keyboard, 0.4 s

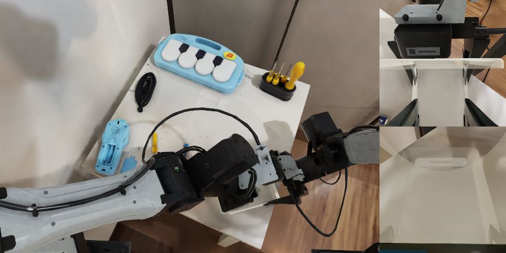R 167 689 163, -83 52 -23, -27 1 96, 83. L 120 592 150, 65 74 17, 25 0 -97, 38. Camera 709, -1 90 43, 100 2 0

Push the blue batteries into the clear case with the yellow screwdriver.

R> d38 r9 s7 e12 x7 L> a40 f5 w9 k3 q10 j2 x1
